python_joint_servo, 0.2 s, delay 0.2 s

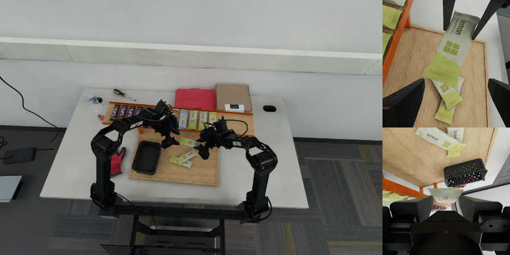R joints 25 112 52 4 -41 -31, 318 -64 211, 11 77 -63, -94 28 18, 44. L joints -27 119 78 -32 40 47, 330 42 244, -9 -68 -73, -97 -9 21, 64. Camera -164 -39 1213, 51 1 -86, 7 -100 3
right.servo_j([0.433, 1.954, 0.906, 0.070, -0.716, -0.544])
right.gripper.move(0.044)
left.servo_j([-0.477, 2.077, 1.353, -0.567, 0.695, 0.815])
left.gripper.move(0.064)

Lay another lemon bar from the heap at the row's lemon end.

right.servo_j([0.395, 1.793, 0.804, 0.160, -0.526, -0.320])
right.gripper.move(0.029)
left.servo_j([-0.408, 1.840, 1.082, -0.447, 0.540, 0.592])
left.gripper.move(0.065)
